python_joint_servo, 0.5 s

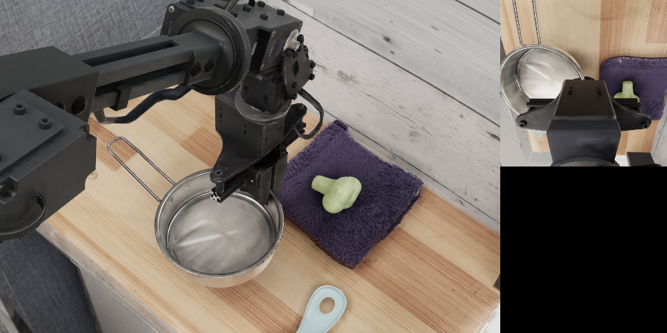R joints 10 15 17 0 62 -82, 312 48 65, -6 -2 -100, 100 1 -6, 6. Camera 39 -194 600, 43 39 -81, 68 -74 0
arm.servo_j([0.168, 0.269, 0.295, 0.004, 1.083, -1.424])
arm.gripper.move(0.006)

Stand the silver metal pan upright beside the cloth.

arm.servo_j([0.161, 0.366, 0.331, 0.013, 0.963, -1.485])
arm.gripper.move(0.000)
